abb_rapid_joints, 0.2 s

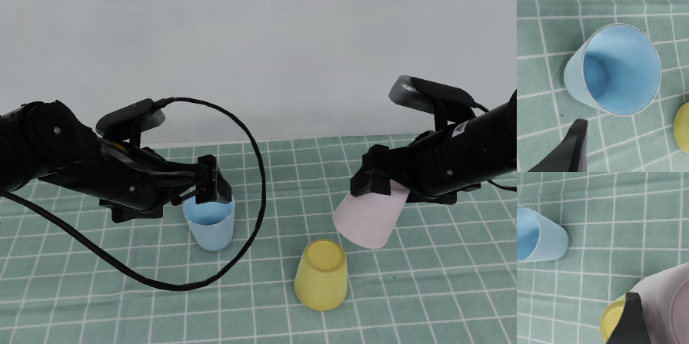R joints 16 91 -66 26 42 -3, 369 -135 170, 38 40 -84, 11 -92 -39, 61. L joints -16 96 -67 -29 39 2, 374 105 152, 36 -44 -82, -13 -89 43, 100. Camera 29 6 575, 68 2 -74, -1 -100 -3
T_ROB_R: MoveAbsJ [16.2,90.6,-66.2,25.6,42.3,-2.6], vmax, fine, tool0;
T_ROB_R: g_MoveTo 61.2;
T_ROB_L: MoveAbsJ [-16.1,95.6,-67.3,-29.1,39.4,1.8], vmax, fine, tool0;
T_ROB_L: g_MoveTo 99.5;

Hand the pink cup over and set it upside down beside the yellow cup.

T_ROB_R: MoveAbsJ [19.7,91.4,-62.4,15.4,33.7,-4.7], vmax, fine, tool0;
T_ROB_R: g_MoveTo 55.1;
T_ROB_L: MoveAbsJ [-19.6,96.9,-66.7,-17.7,33.8,1.6], vmax, fine, tool0;
T_ROB_L: g_MoveTo 100.4;
